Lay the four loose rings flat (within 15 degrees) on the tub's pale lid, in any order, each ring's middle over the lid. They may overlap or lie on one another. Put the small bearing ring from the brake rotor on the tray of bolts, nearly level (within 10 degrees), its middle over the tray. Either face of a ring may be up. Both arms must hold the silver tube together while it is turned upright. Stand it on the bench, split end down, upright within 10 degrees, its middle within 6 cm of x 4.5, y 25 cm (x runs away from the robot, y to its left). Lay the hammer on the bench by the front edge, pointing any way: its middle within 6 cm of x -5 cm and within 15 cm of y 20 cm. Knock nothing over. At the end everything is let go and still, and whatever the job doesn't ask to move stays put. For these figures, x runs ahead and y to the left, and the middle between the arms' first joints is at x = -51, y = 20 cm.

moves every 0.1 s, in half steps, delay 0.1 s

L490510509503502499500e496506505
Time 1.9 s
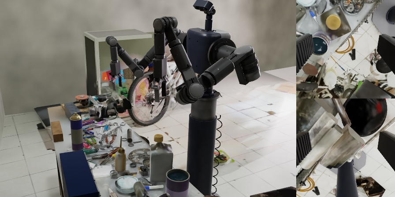C519 R447672794507600502543495590075e483647825 L515621600504600499540500592074e550604583

L467540537506506496500e488524521
L437582573510512495500e479548546
L414624605513520494500e473570567
L409658626512526492500e473584586
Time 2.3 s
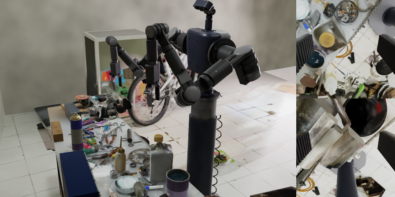C519 R447672794507600502543495590075e483647825 L505633610505600503547495588074e547611589

L409686643508532495500e476592604
L416698652504538500500e485596616
L430700653499542502500e495590624
L447690649496544505500e504580623
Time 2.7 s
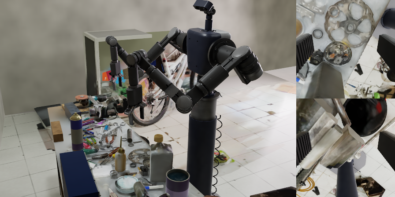C519 R447672794507600502543495590075e483647825 L484670638506600505568492572074e543628610

L463666640493544506500e511568615
L479630620493542506500e513552598
L488592596495534507500e515536576
L497554561499518504500e511522545
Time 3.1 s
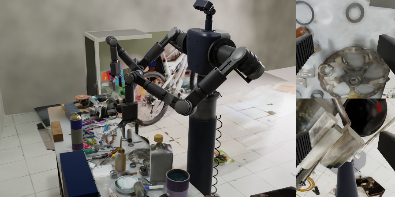C519 R447672794507600502543495590075e483647825 L475703666499600499590502544074e545641631

L504524525e504510518
L502506505
hold
hold
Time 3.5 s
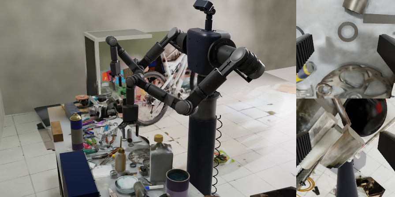C519 R447672794507600502543495590075e483647825 L475706670498600499591502542074e546643636

hold
L504506501498498499479
L507512505498498499479
L506516507500500500485e499496480
L503518503e497494473
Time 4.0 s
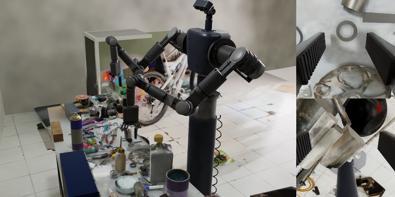C519 R447672794507600502543495590075e483647825 L476708672499600499591501542049e546643635

L498518489
L500518494
L501518498
L502518501
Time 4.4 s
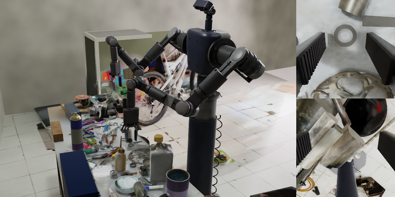C519 R447672794507600502543495590075e483647825 L476711671498600498591502542050e546643633

L502512501e498496489
L503512499e499494487
L498512493
L499512497
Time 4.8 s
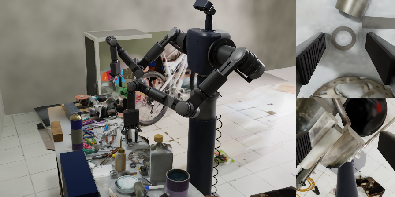C519 R447672794507600502543495590075e483647825 L476714671498600498591502542050e546643632

L501512498
L500510500
L500510500
L501508498
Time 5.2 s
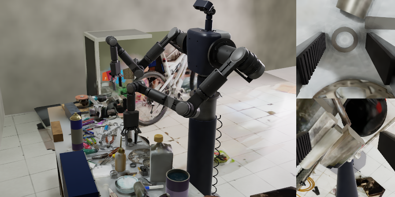C519 R447672794507600502543495590075e483647825 L476716670498600498591502542050e546643632

L503506499
L500506500
L500506500
L500506500
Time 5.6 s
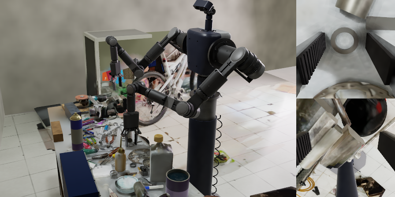C519 R447672794507600502543495590075e483647825 L476717670498600498591502542050e546644632

L500506500
L502508501
L502508501
L502508501
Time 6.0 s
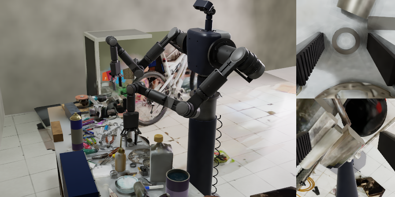C519 R447672794507600502543495590075e483647825 L475717670498600498591503542053e546644632

L500500500
L500500500
L502502501
L502498501
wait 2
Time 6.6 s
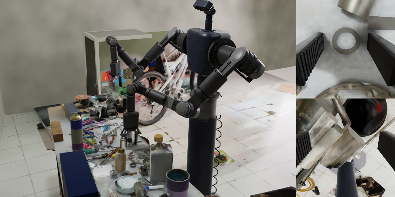C519 R447672794507600502543495590075e483647825 L475717670498600498591503542053e546644632

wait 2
L503498499500500500495
L503494499503500499495
L500496500503500499492
L498500499500500500492
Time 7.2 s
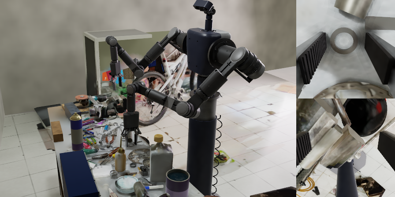C519 R447672794507600502543495590075e483647825 L476717671499600499591502542047e546644632

L500500500500500500492
L501500498500500500492
L501500498500500500492
L500502500501500498492
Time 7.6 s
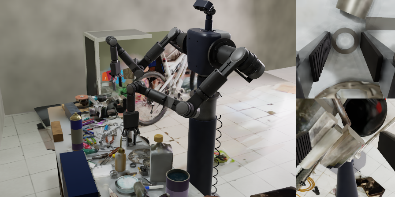C519 R447672794507600502543495590075e483647825 L475716671498600499591502541034e546643632

L500502500501498498492
L500500500500498500492
L503502499500500500495
L503502499500500500506
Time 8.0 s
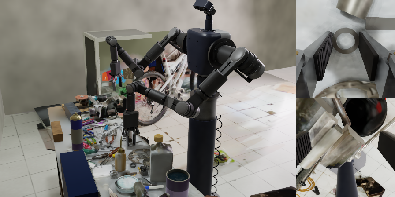C519 R447672794507600502543495590075e483647825 L475716671499600499591502541033e546643632

L501476498
L501450498
L504440465500492500500
L511440429500486500500
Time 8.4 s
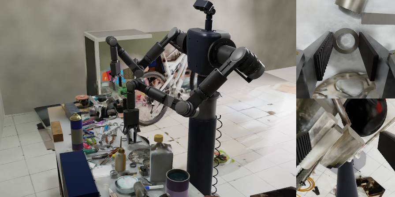C519 R447672794507600502543495590075e483647825 L477710669500600499591501543033e546642630

L514442409499484502500
L516440406499482502500
L516438404502482501500e512484421
L516438404501482503500e511478423
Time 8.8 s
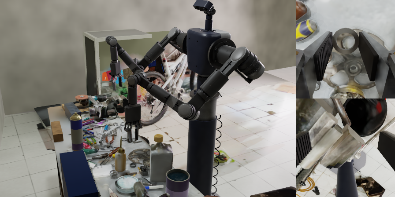C519 R447672794507600502543495590075e483647825 L481696650501600500584500554033e548641617

L515436395497482501500
L517438402500482500500
L516436404499482502500
L516438404499482502500
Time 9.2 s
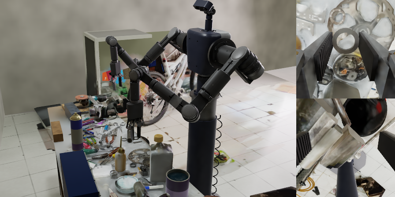C519 R447672794507600502543495590075e483647825 L485683630500600499576500565033e550636604

L515444414499482502500
L513450424499482502500
L507472458500490500500
L499490485
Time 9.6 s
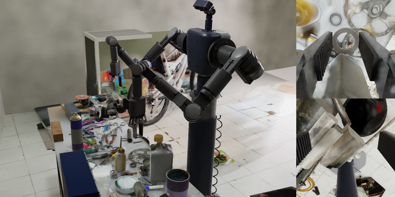C519 R447672794507600502543495590075e483647825 L488674615500600499568501573033e552633597

hold
hold
hold
L495506490502498501500e504500495
L484528462503490499500e510498485
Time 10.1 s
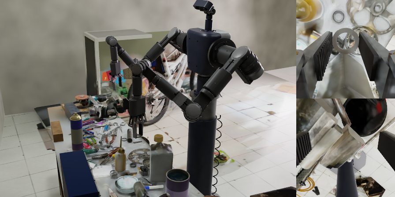C519 R447672794507600502543495590075e483647825 L487674614500600499568501573033e553632595

L475556423503482499500e517496472
L473576383503476499500e525494460
L481586356501472498500e527488457
L497588341499472497500e529488457
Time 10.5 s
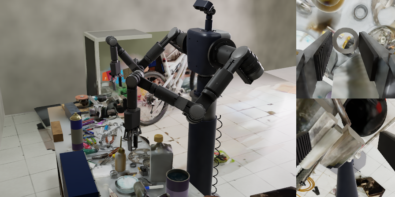C519 R447672794507600502543495590075e483647825 L482686597500600502559499581033e556631590

L509580343498474499500e528488459
L520564366496476499500e523488466
L520538418496486499500e514492480
L511514466e505498491
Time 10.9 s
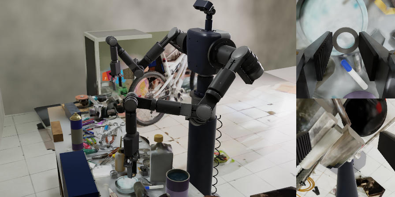C519 R447672794507600502543495590075e483647825 L483702568500600500544500590033e561629583

L503502492
hold
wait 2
L500506500
L498510499
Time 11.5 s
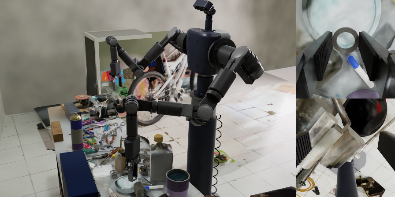C519 R447672794507600502543495590075e483647825 L483702565500600499543501590033e562629582

L500514500
L502514501
L502510501
L500510500
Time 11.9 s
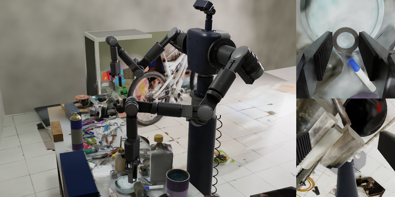C519 R447672794507600502543495590075e483647825 L483705565500600499543501590033e562630582

L500512500
L502512501
L502508501
L500506500
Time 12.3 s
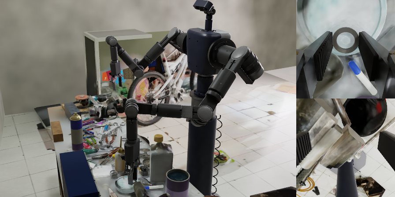C519 R447672794507600502543495590075e483647825 L483707565500600500543500591033e562630582

L500506500
L500506500
L500506500
L502504501
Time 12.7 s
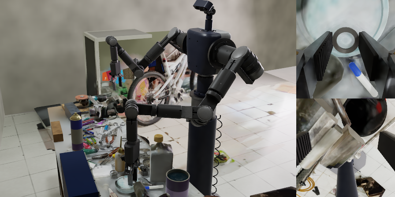C519 R447672794507600502543495590075e483647825 L483708565500600500542500591033e562630583

L502504501
L500506500
L500506500
L500500500
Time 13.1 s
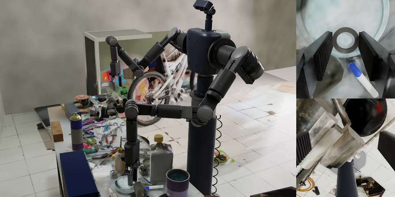C519 R447672794507600502543495590075e483647825 L483708565500600500543501590033e562631583

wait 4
L504500501
L504500501500500500514
L503502499500500500513
L500502500500500500510
